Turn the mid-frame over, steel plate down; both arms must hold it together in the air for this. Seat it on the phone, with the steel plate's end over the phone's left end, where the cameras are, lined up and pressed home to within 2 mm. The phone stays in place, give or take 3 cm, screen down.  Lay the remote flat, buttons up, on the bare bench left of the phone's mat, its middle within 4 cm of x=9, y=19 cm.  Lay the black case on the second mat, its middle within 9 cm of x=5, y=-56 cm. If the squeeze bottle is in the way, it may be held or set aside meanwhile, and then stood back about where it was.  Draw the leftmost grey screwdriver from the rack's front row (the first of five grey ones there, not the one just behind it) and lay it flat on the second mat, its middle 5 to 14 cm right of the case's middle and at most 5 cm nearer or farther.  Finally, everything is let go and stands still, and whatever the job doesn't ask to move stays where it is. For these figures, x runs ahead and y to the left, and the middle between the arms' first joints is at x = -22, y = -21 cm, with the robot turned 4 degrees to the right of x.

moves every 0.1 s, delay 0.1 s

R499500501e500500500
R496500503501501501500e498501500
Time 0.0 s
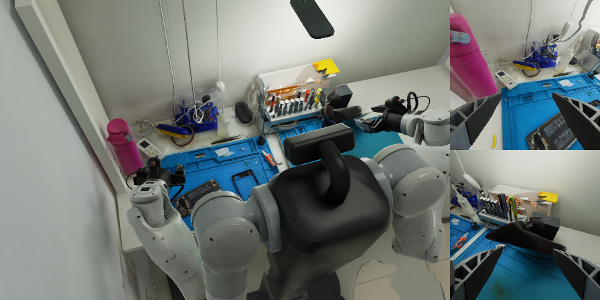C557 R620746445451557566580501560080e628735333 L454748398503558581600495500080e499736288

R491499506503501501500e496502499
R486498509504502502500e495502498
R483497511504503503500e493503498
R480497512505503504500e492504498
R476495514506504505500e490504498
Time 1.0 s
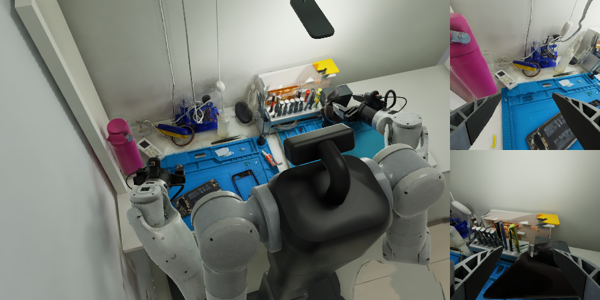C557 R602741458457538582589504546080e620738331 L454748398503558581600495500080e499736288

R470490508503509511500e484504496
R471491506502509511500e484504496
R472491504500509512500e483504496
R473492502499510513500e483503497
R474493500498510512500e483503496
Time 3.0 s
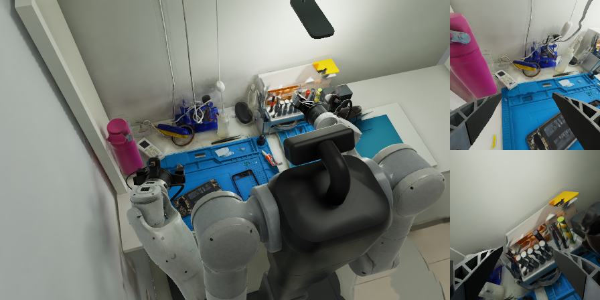C557 R567737454479538590584555497080e598741326 L454748398503558581600495500080e499736288

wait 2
R498503501499501499500e499500502
R492512504498502496500e498502507
R485521507496504492500e497503515
R478527508495505488500e496505522
R473526508496505485500e495505527
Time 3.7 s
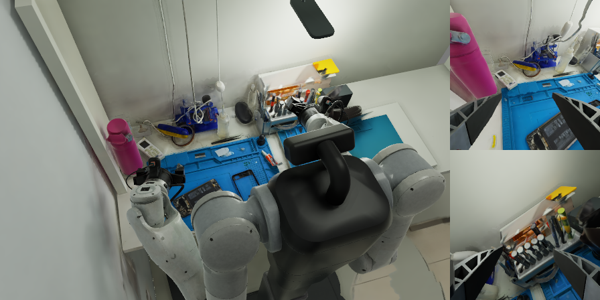C557 R564744455487544589588547489080e597741329 L454748398503558581600495500080e499736288

R472522506498505481500e495504530
R474515503501506479500e495503531
R477507500504506479500e495502531
R482500499506506479500e496500529
R487494498508505482500e497500526
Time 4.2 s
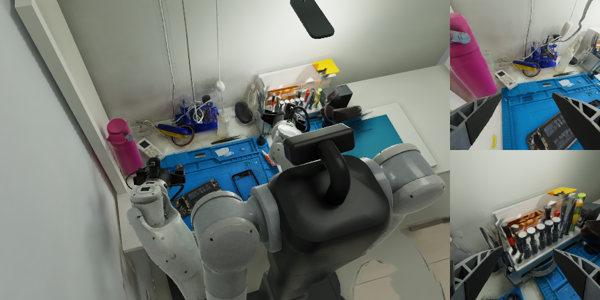C557 R552753455514545588596514477080e594743342 L454748398503558581600495500080e499736288

R490492499508504486500e498499520
R495494500505502491500e499499513
R498496501502500497500e500500506
R501498501
hold
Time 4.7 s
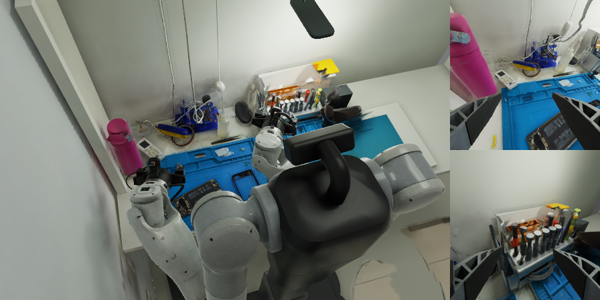C557 R548751454525535590596500473080e593743350 L454748398503558581600495500080e499736288

hold
hold
R503501505501500500460
R504502509500500500460
R504502507500501499460
R503501507500500499473e492500494
